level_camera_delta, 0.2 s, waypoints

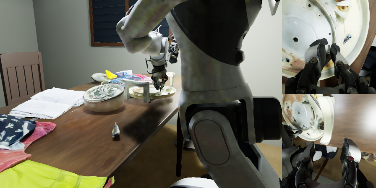R 187 140 1373, -35 91 -22, 51 38 78, 56. L 109 264 1158, 11 94 32, 95 -1 -32, 6. Camera 332, 0 25 97, 100 0 0

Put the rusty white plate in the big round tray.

R500500500500500500499 L500500500500500500524
